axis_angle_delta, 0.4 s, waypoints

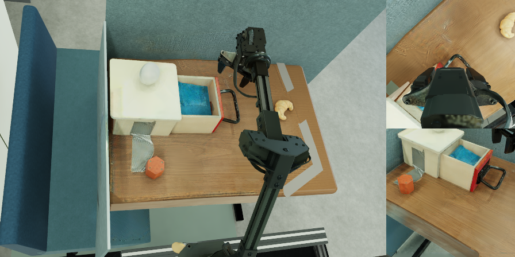R 451 -72 126, 8 -12 -99, -62 -79 5, 56. Camera -6 251 788, 41 -27 -87, -10 -96 25

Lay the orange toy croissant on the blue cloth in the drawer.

position: -2.1 -16.4 -6.5; rotation: -0.01 -0.31 -0.95 8.8; gripper: 5.6
